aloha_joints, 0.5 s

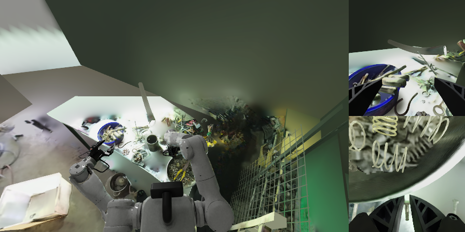R joints 25 -104 -75 -74 14 -44 17, 441 -27 20, -8 -1 -100, -16 99 0, 9. L joints 83 -70 -138 -104 8 39 -76, 463 426 212, 90 -33 -27, -34 -94 1, 90. Camera -84 -28 1147, 64 -2 -77, -4 -100 -1
[1.452, -1.225, -2.401, -1.821, 0.138, 0.681, -1.323, 1.00, 0.433, -1.813, -1.314, -1.285, 0.247, -0.771, 0.299, 0.10]

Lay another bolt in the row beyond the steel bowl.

[1.452, -1.225, -2.401, -1.821, 0.138, 0.681, -1.323, 1.00, 0.396, -1.754, -1.240, -1.275, 0.212, -0.750, 0.377, 0.00]
